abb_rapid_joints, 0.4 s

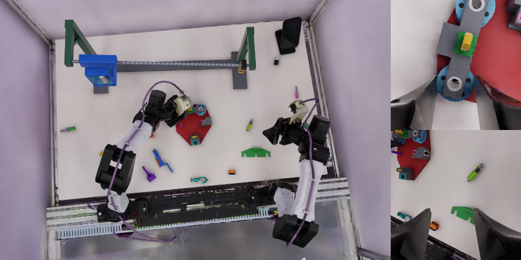R joints -25 60 51 -50 -44 -12, 240 -291 184, 62 48 -62, 18 -86 -48, 57. L joints -26 113 65 -4 30 34, 377 44 32, 25 -69 -68, -94 -34 -1, 46. Camera 40 21 1391, 19 -3 -98, -10 -99 1
T_ROB_R: MoveAbsJ [-25.1,59.6,50.5,-49.9,-43.8,-11.7], vmax, fine, tool0;
T_ROB_R: g_MoveTo 57.0;
T_ROB_L: MoveAbsJ [-25.7,112.7,65.5,-4.3,30.5,34.1], vmax, fine, tool0;
T_ROB_L: g_MoveTo 45.6;

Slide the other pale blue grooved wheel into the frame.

T_ROB_R: g_MoveTo 56.3;
T_ROB_L: MoveAbsJ [-25.4,112.7,65.3,-3.8,30.6,34.2], vmax, fine, tool0;
T_ROB_L: g_MoveTo 35.7;
